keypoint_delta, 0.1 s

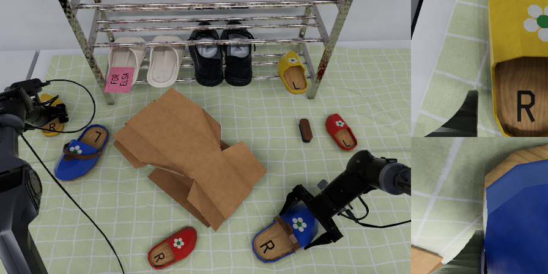R 220 753 222, -53 79 -32, 50 -2 -87, 87. L -458 743 531, -13 90 41, 96 0 29, 86. Camera 777, 0 84 54, 100 0 0

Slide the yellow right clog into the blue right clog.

R501503503523500464481501535 L499511503498499497506501502
